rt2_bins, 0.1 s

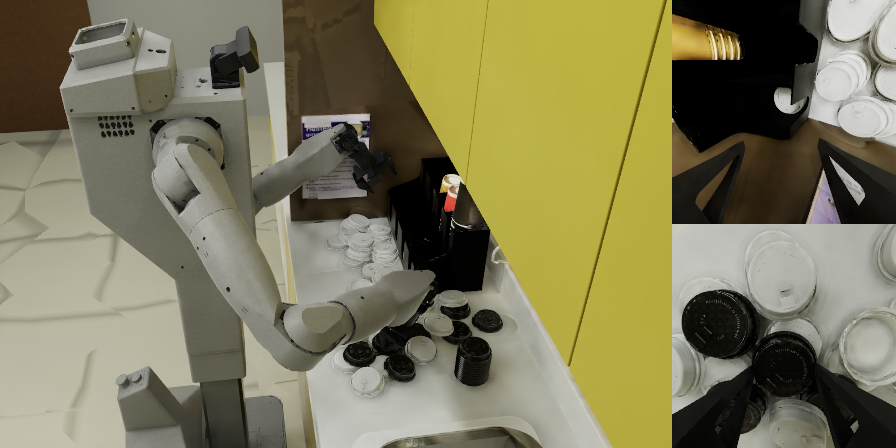R 458 -236 38, -28 20 -94, 56 83 0, 72. L 549 320 171, 58 5 -82, -82 1 -58, 88. Camera 126 -1529 1305, 12 82 -56, 99 -15 0

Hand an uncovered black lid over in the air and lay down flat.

0 128 128 129 128 128 128 64 126 127 128 128 128 127 2
